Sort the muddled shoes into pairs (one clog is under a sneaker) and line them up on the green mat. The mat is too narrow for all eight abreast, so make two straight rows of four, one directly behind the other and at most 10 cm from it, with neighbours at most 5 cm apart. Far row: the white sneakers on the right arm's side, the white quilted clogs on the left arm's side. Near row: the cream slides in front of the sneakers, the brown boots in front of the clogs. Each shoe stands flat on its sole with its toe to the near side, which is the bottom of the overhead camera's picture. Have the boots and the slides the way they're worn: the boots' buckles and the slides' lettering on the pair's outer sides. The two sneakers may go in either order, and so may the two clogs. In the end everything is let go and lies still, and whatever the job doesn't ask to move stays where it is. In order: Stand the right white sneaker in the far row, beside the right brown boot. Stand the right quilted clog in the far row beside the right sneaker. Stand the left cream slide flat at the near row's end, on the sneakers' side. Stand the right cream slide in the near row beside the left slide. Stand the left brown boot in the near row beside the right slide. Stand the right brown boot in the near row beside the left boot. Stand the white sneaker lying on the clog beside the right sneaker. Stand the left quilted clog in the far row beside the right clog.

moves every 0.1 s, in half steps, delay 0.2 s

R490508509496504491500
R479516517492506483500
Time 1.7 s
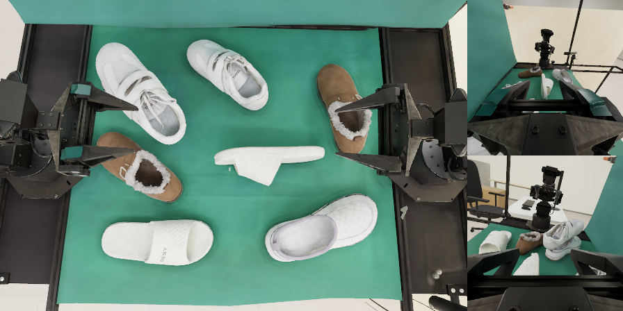C578 R549629286401513503500516401068 L466624288600504503503498400069

R455530535482514465500
R434536550474522451500
R418552570466530434500
R408562581460536425500
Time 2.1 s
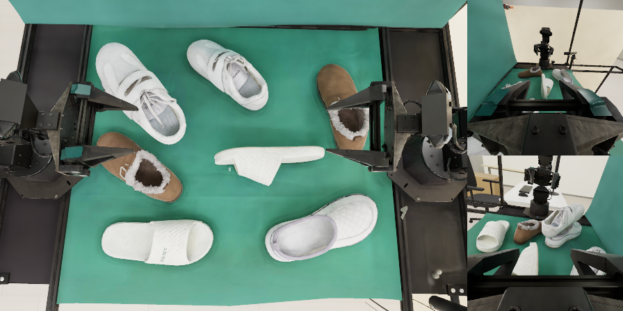C578 R544634290405529507496510401068 L466624288600504503503498400069

R403568586454542424481
R402568584456544424481
R408564581461542427478
R412560580465542430487
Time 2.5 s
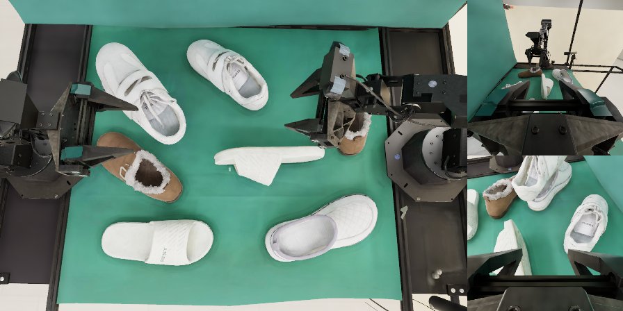C578 R529647304432572514472492404056 L466624288600504503503498400069

R422552573473538436493
R429544566479536443500
R446534549486528458500
R458530539491520469500
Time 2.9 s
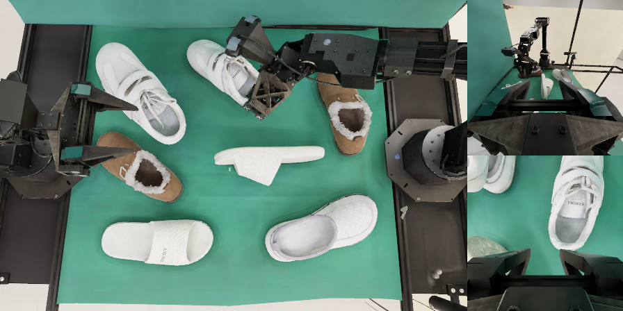C578 R514661318474596508444491417038 L466624288600504503503498400069

R471520525496512482500
R481510515498508492500
R485492507
R489480505
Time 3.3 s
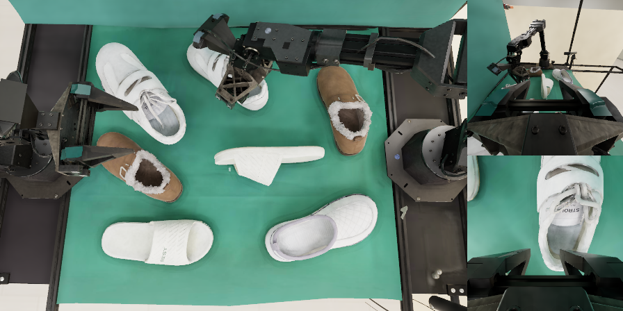C578 R508670324494600503434499425038 L466624288600504503503498400069

R491474504503502505500
R491474504503502505500
R491474504503500505500
R492476502
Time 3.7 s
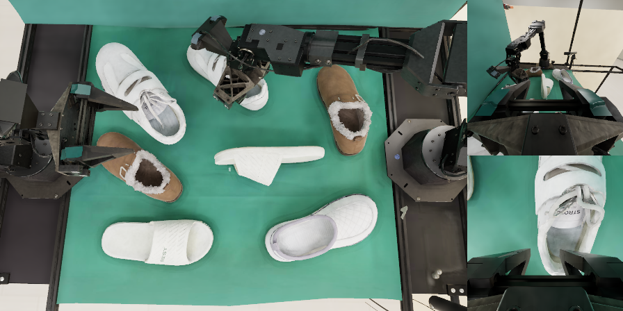C578 R507672325497600503433500426038 L466624288600504503503498400069

R496480499
R496482499
R498484500
R498486500
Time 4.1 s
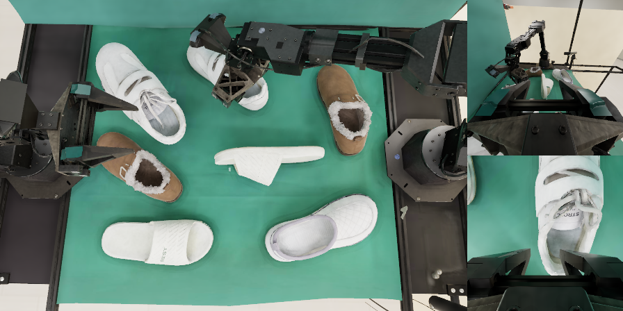C578 R507671325496600503433500426038 L466624288600504503503498400069

R500492500
hold
hold
hold
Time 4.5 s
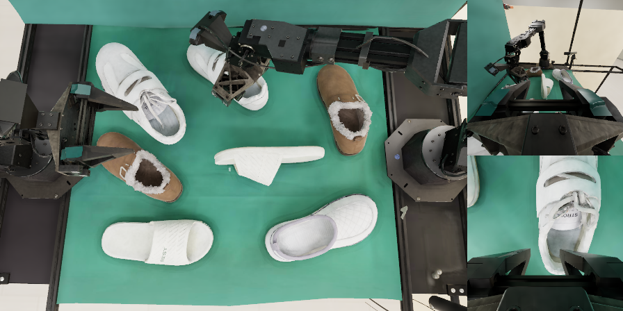C578 R506669325495600504433500426038 L466624288600504503503498400069

hold
R498506498
R498510498
R498524498
R498536498
R500552498
R503568497
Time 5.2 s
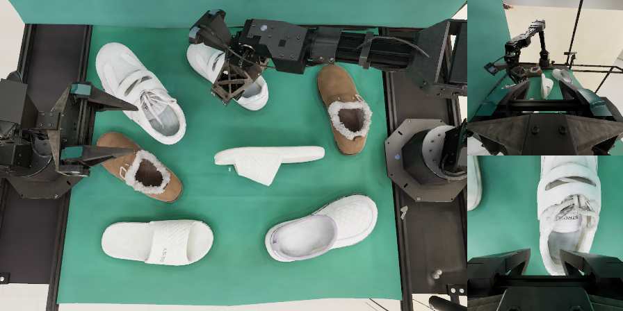C578 R505669326493600505433499426038 L466624288600504503503498400069

R505576497497502495500
R507574496496502493500
R507566496496500493500
R509558496498500492500
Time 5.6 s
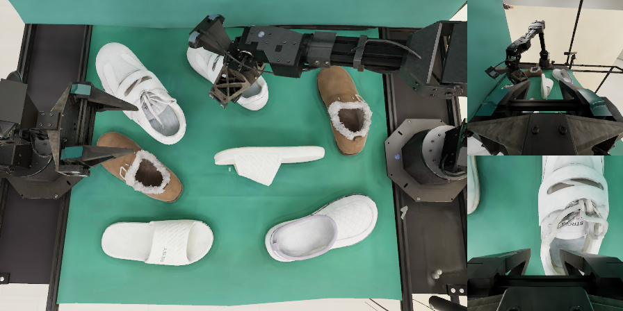C578 R504674326491599505433498426038 L466624288600504503503498400069

R511546495498500492500
R513538495496500493500
R513534495496500493500
R511532495496500493500
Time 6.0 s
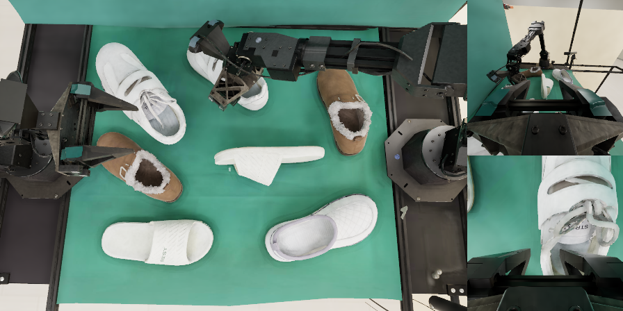C578 R503678326490599505433498426038 L466624288600504503503498400069

R511532495498500492462
R512532497498500492462
R509524496499500494476
R507518496499500496487
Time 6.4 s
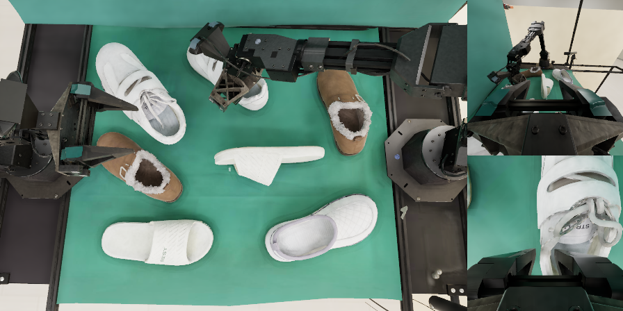C578 R504679326491600505433498426019 L466624288600504503503498400069

R507518496499500496487
R507520496499500494487
R507510496
R507500496
R507480496
R505458497
R500446498
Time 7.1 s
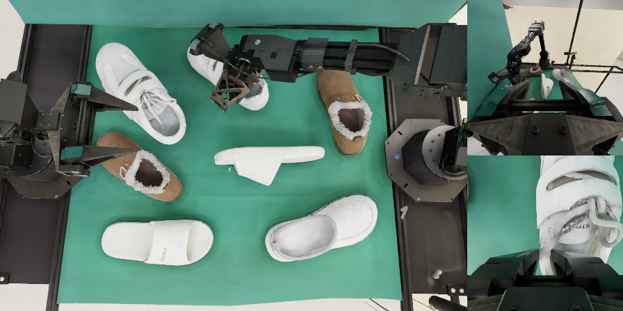C578 R505680326493600505432499426014 L466624288600504503503498400069

R492438502
R488442503502500508490
R486454503502500510490
R486462503502500510490
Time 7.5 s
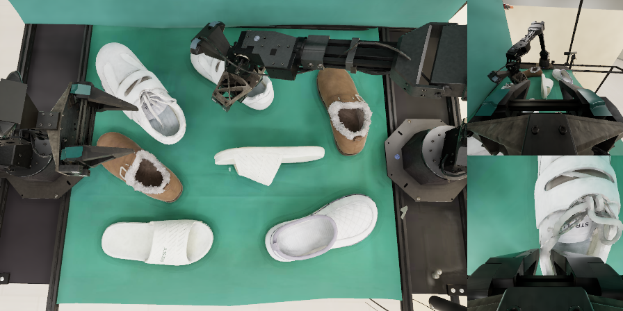C578 R507677325498600503432501426014 L466624288600504503503498400069

R487464505504498507490
R487464505504498509490
R487464505504500509490
R491474504502500508490
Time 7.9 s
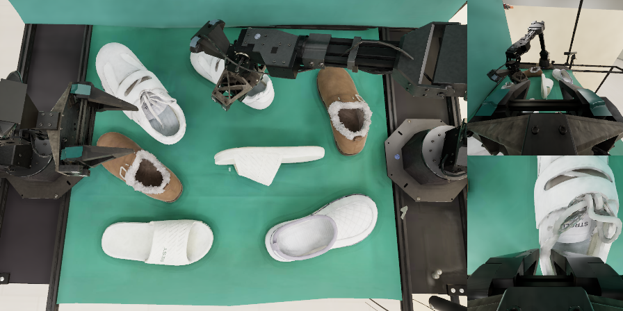C578 R506675325498600503432500427014 L466624288600504503503498400069

R495484503
R497492503
R498496502
hold
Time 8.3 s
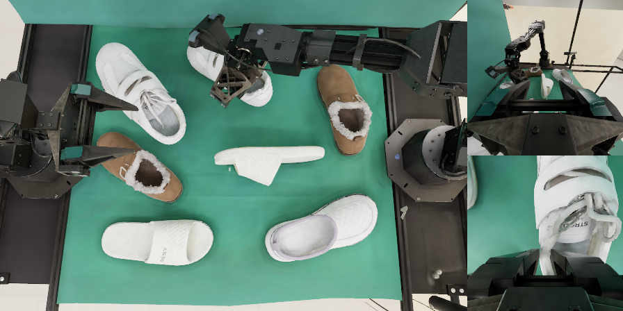C578 R505672325495600504432499427014 L466624288600504503503498400069

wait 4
R507498505502488498490
R514496507501476496490
R530494516501452494490
R546496520498434492490
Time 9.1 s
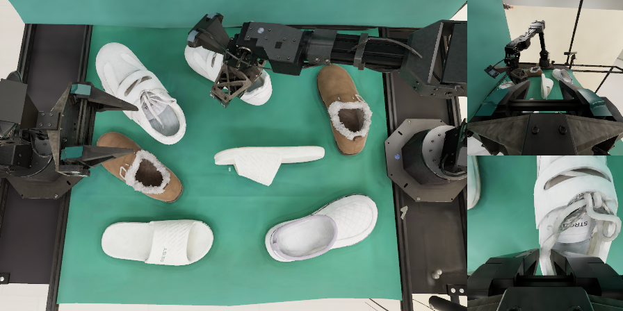C578 R505671326494600504436499423014 L466624288600504503503498400069

R564500528496414491490
R575502530494402491490
R579506529494396493490
R580510527493394495490
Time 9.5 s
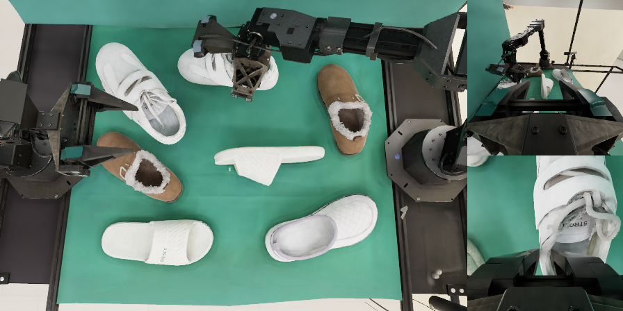C578 R513669330495600502479501402014 L466624288600504503503498400069

R580518525489394498490
R580524525487396499490
R579528523488400501490
R577532521487402505490
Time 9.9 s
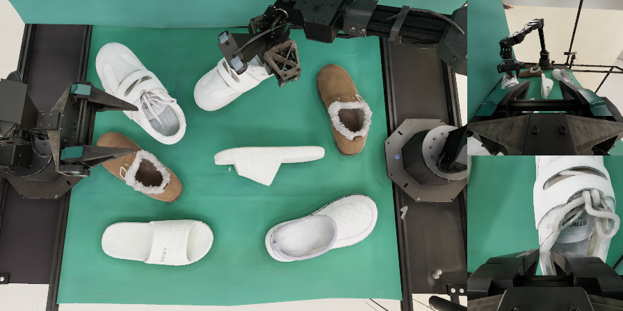C578 R527668337497600497549499413014 L466624288600504503503498400069

R570532517487410507490
R565532514487420507490
R555534506487438505490
R548534501489450505490
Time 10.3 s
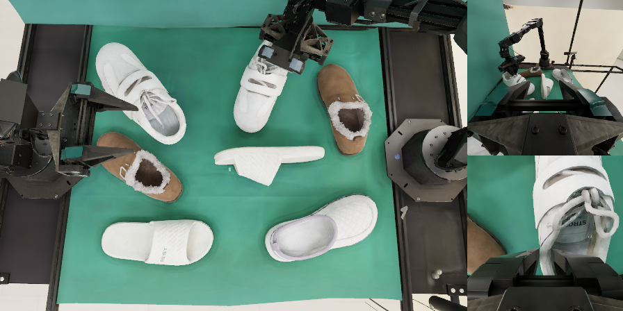C578 R539671344496599491591500459014 L466624288600504503503498400069

R536538496490466502490
R527540492490478500490
R518546488489488498490
R515552484491496496490
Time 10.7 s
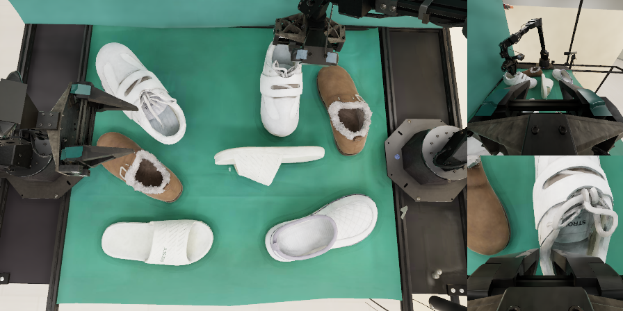C578 R546674348494599488599504490014 L466624288600504503503498400069

R512552483490500492490
R514552480490502490490
R514548480488502491490
R514542480488502491490
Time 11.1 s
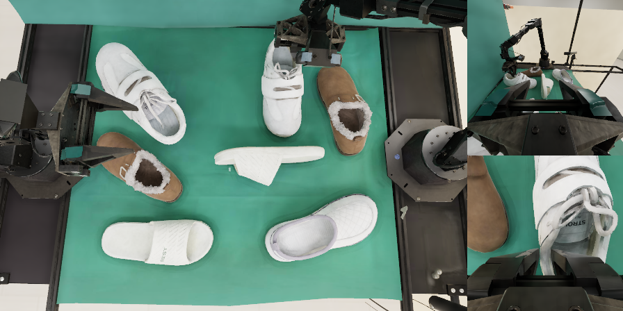C578 R546676348492599488600507494014 L466624288600504503503498400069

R516542480488500491490
R515540478488500491490
R516540480490500490490
R515540478490502490490
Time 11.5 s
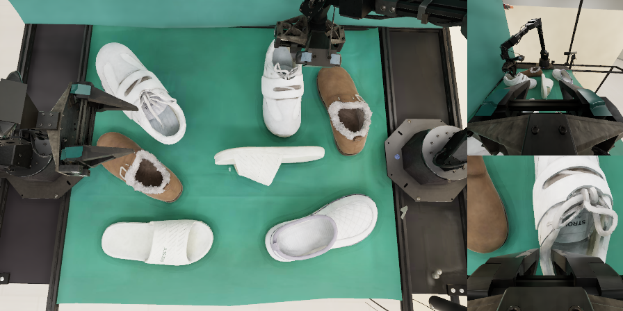C578 R546677349492599488600507493014 L466624288600504503503498400069

R514532478490500492490
R512530479490500492490
R509522484492500494490
R504512489497498495490
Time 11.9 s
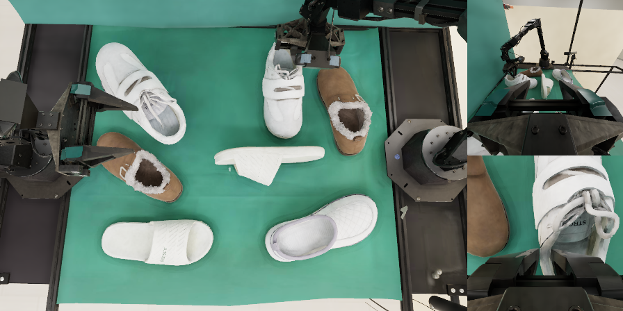C578 R547679348493599486600505492014 L466624288600504503503498400069

R504512489497498495490
R504512489495498495518
R504512489495498495518
R503500493497498497514
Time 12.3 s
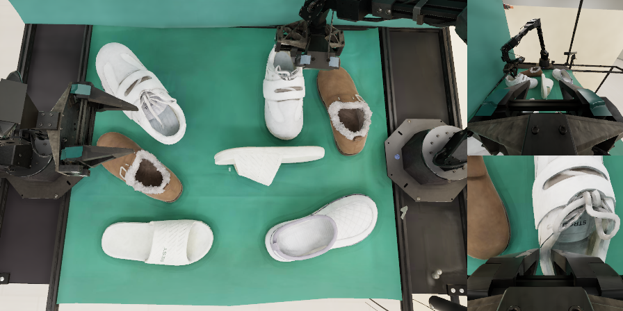C578 R547680347494599485600505492015 L466624288600504503503498400069

R500488500
R501464506
R499442513
R495422515
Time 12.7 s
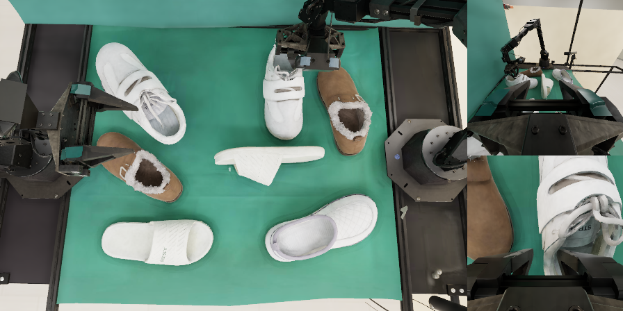C578 R548681346497598482600502493031 L466624288600504503503498400069

R495410515505504503500
R496416501505512503500
R497426486504516501500
R492440457504524499500
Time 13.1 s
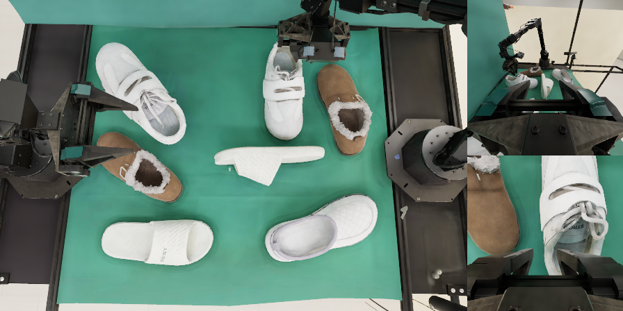C578 R549671346499598481600500493031 L466624288600504503503498400069

R488450429505530495500
R490464394504538491500
R494474374504542489500
R494482360503546487500
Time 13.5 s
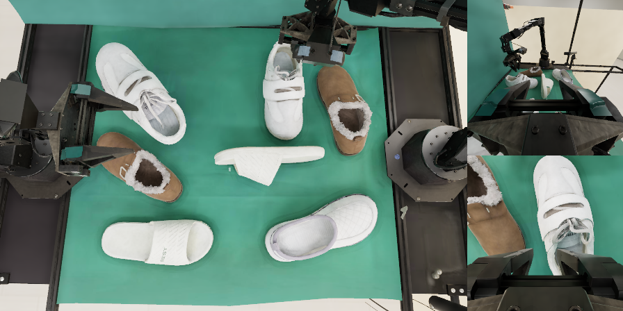C578 R548663337499599483597496475031 L466624288600504503503498400069

R493486352503548487500
R490488348505546487505
R487490347505544487505
R489490346508542488505
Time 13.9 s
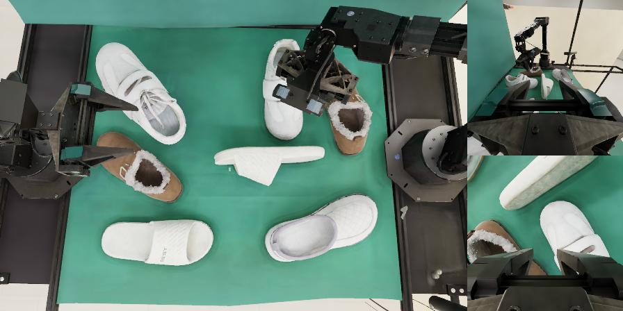C578 R546661312504599484584488447032 L466624288600504503503498400069

R493488346508540490500
R500490348508540490500
R506490349508540490500
R505492361508538492500
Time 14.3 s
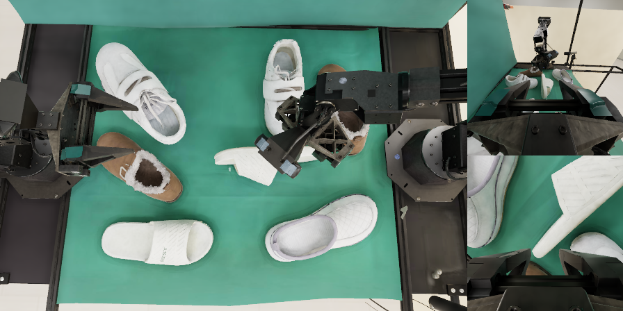C578 R545660284510599487564484425037 L466624288600504503503498400069

R501494370509534494500
R494508401505528497500
R490520422504520499500
R488528456502514502500
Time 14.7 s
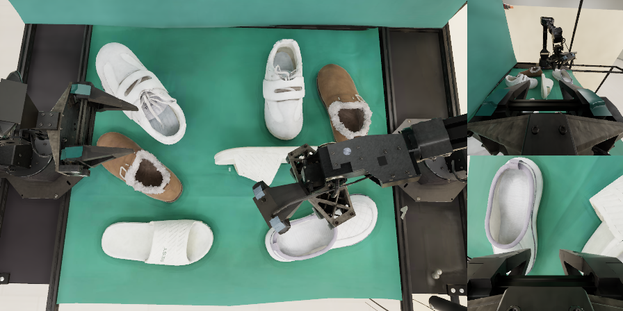C578 R546660260514599490543485411037 L466624288600504503503498400069

R485530473500508502500
R487520487
R490510494
R493504497
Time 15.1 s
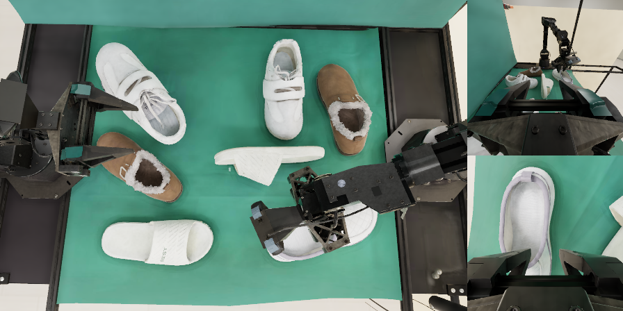C578 R546664252514599491536486408037 L466624288600504503503498400069

R495502497
R495502497
R495502497
R496502499
hold
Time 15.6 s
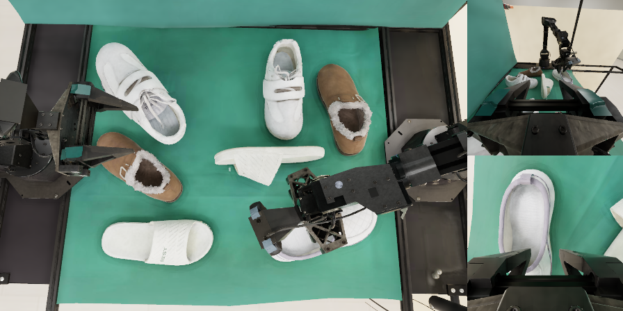C578 R545665252514599490535486408037 L466624288600504503503498400069

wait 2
R498502498
R497508497
R499520496
R503528493
R507540496
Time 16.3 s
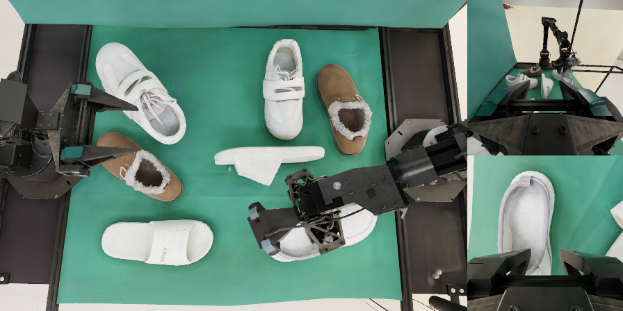C578 R544666251513599490535486407037 L466624288600504503503498400069

R509546496
R511548495
R512544497
R512536499
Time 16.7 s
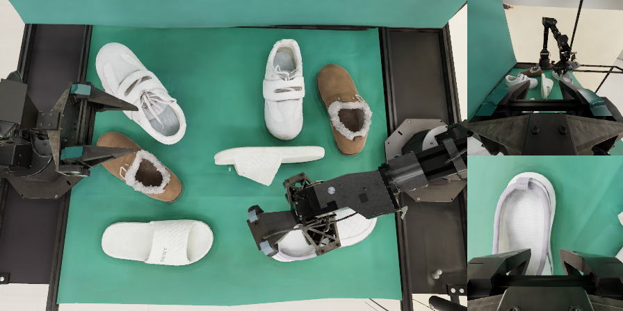C578 R544672250512599490535486407037 L466624288600504503503498400069

R512530499
R510518500
R509510502
R507506503
